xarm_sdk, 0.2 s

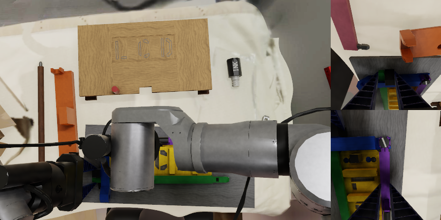R 296 49 16, 0 11 -99, 100 1 0, 19. L 211 160 6, 0 -30 -95, 100 0 0, 33. Camera 304 1 749, 10 -3 -100, 0 -100 3
right.set_servo_cartesian([296.4, 48.7, 16.4, 179.7, -6.0, 90.3])
right.set_gripper_position(155)
left.set_servo_cartesian([210.6, 160.5, 5.8, 180.0, 17.3, 89.7])
left.set_gripper_position(275)

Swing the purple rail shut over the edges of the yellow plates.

right.set_servo_cartesian([294.2, 49.3, 16.4, 179.9, -6.2, 89.3])
right.set_gripper_position(0)
left.set_servo_cartesian([210.7, 160.5, 5.8, 179.9, 17.3, 89.8])
left.set_gripper_position(0)
